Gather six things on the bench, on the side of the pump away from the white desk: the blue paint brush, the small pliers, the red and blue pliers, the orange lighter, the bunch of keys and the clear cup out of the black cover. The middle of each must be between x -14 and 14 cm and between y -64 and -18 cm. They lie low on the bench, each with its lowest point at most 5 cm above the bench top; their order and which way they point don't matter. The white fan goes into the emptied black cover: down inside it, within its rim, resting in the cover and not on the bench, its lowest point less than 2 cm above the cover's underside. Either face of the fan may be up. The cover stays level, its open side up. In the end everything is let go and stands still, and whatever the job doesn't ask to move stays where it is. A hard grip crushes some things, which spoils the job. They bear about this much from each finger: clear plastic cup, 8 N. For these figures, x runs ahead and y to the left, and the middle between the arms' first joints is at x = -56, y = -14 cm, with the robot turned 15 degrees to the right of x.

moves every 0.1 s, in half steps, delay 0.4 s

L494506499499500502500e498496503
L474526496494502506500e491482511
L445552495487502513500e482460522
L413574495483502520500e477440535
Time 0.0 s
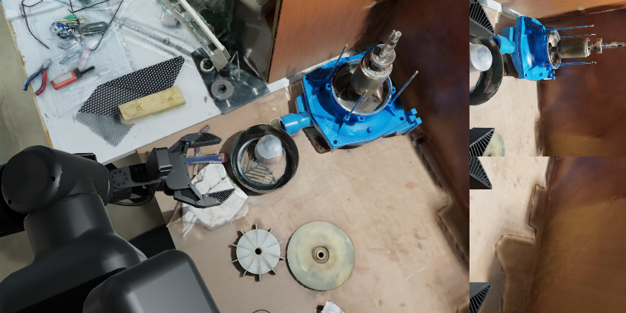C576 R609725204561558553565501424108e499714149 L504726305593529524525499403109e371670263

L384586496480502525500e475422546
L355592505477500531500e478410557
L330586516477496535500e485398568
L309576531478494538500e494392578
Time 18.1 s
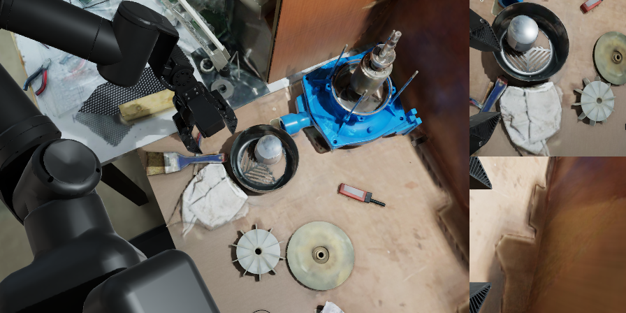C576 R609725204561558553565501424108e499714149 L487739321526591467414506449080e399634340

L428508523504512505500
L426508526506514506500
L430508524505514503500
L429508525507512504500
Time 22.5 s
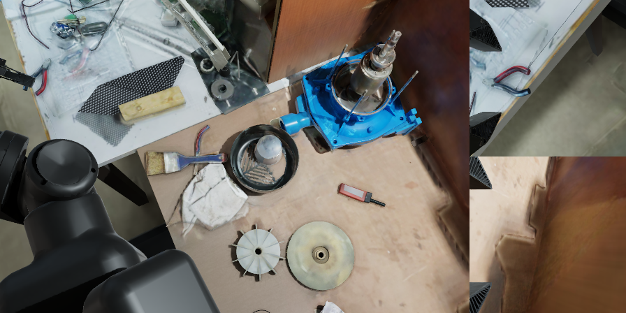C576 R609725204561558553565501424108e499714149 L368750367511597523409500541080e374622304

L502522504
L506546510
L506556513
L506556513
L505550512
L506546510
L502534508
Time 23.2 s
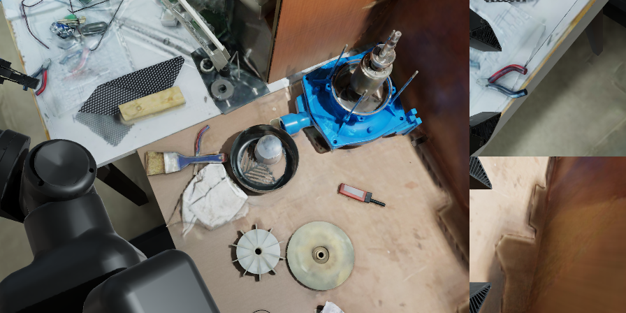C576 R609725204561558553565501424108e499714149 L369758369511597523409500541080e373627307

L504524505
L501512503500502500460
L500504500500502500460
L498500499500500500460
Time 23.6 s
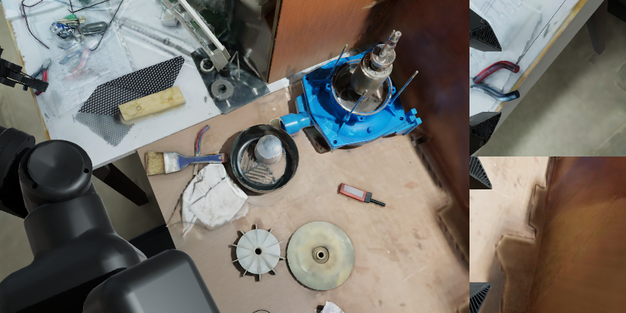C576 R609725204561558553565501424108e499714149 L370767371511597523409501541080e374634310

L500500500500500500460
L500500500500500500460
L500500500500500500460
L500450500
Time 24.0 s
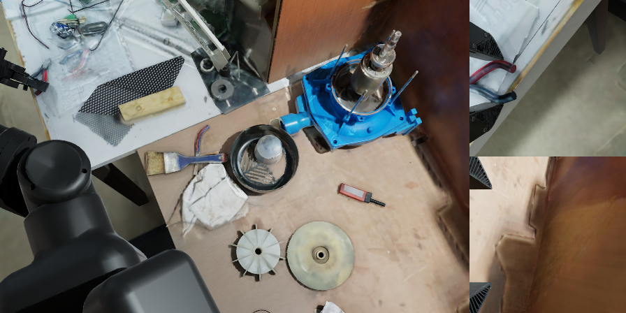C576 R609725204561558553565501424108e499714149 L370768371511597523409500542057e374636312

L500402500
L493428503
L495476501
hold
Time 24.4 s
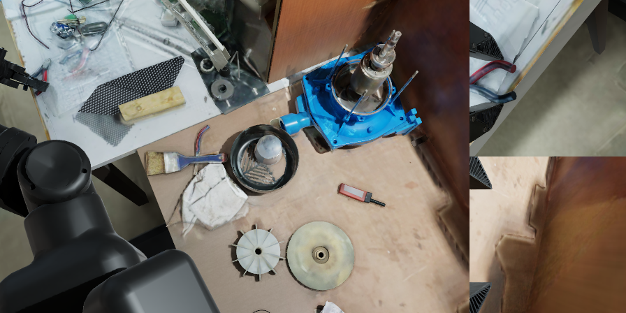C576 R609725204561558553565501424108e499714149 L371765371512597522409501542057e374633311

hold
hold
L531470491500504500490
L565444485497506501490
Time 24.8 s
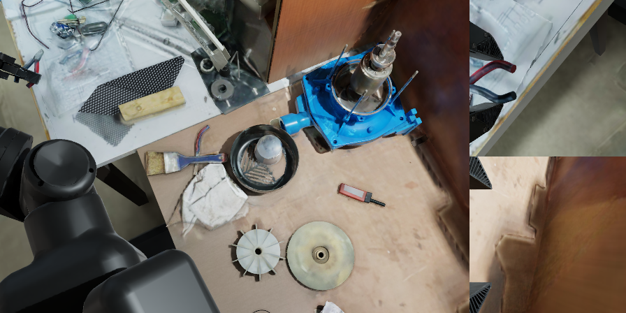C576 R609725204561558553565501424108e499714149 L370756371511597523409501542057e375625308

L575452484497508501490
L570470484499510502490
L564480482497510501490
L567484482497510501490
L567486482499508502490
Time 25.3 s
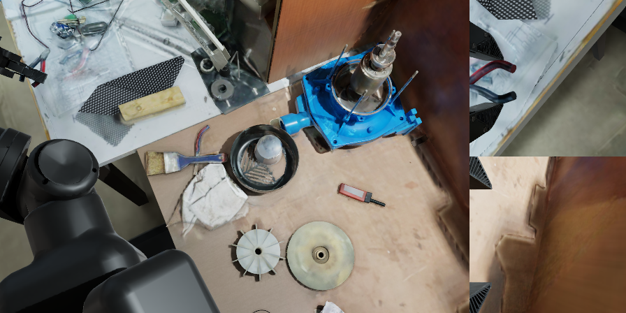C576 R609725204561558553565501424108e499714149 L380749369512597521411501545057e376619307

L568488480498508499490
L567488482498508499490
L568490480499508502490
L568490480499510502490
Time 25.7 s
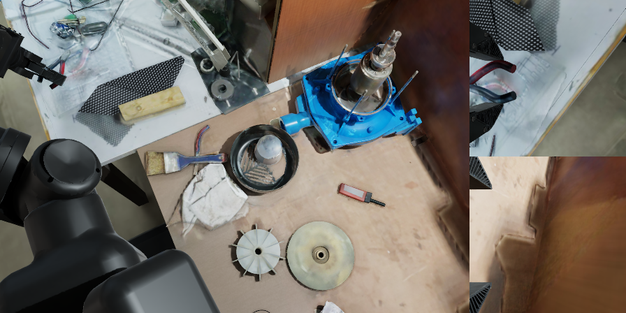C576 R609725204561558553565501424108e499714149 L394746365512597519414501551057e378614307

L570492476497510501490
L570494476498510499490
L567494477498510499490
L568496475499510502490
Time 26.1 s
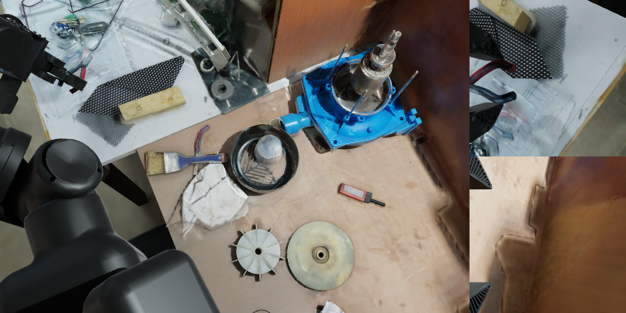C576 R609725204561558553565501424108e499714149 L408744361513598518417501555057e380612308

L571496475499510502490
L569496474498510499490
L566496474498510499490
L567498473498510499490
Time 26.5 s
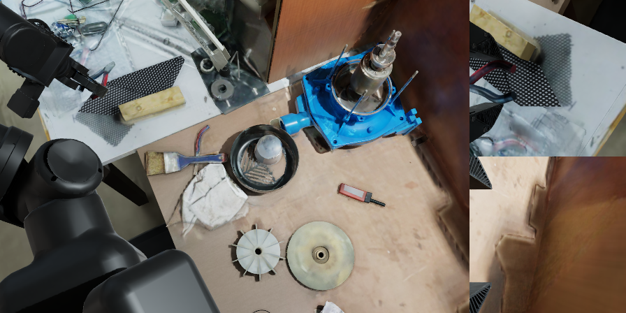C576 R609725204561558553565501424108e499714149 L421742356513598516420500560057e381612310

L567498473498510499490
L567498473500508500490
L568498471500510500490
L568498471498510499490
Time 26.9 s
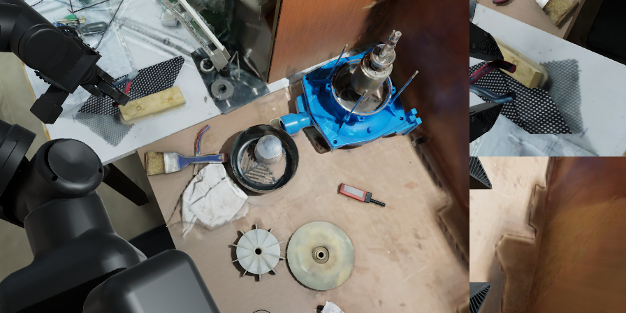C576 R609725204561558553565501424108e499714149 L435742351514598514424501565057e383613315

L567498473498510499490
L568498471500510500490
L565500469500510500490
L568500468498510499490
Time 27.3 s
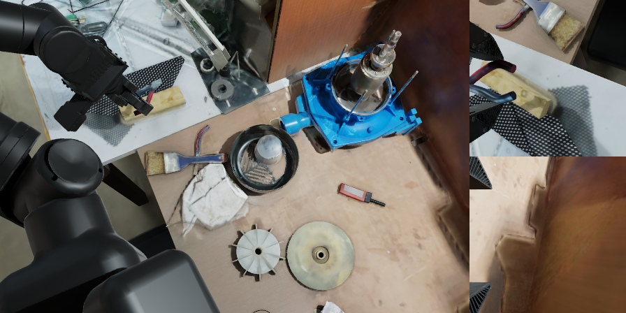C576 R609725204561558553565501424108e499714149 L448741345515598513428502569057e386617322

L568500468498510499490
L568500468501510498490
L566500467501508498490
L568500464498510499490
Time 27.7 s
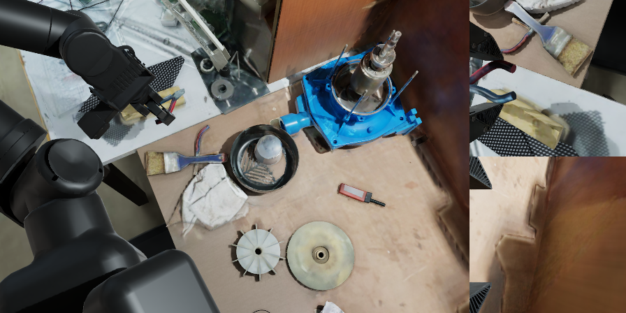C576 R609725204561558553565501424108e499714149 L461741339515598511433502574057e391623330

L567502465498510499490
L566502467499510497490
L564502466499508497490
L564500466501508498490
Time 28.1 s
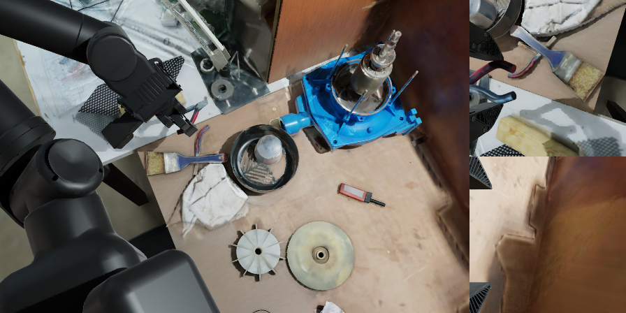C576 R609725204561558553565501424108e499714149 L475742333516598510438502578057e398631339

L566500467501508498490
L568502464499510497490
L567502465499510497490
L565502464499508497490
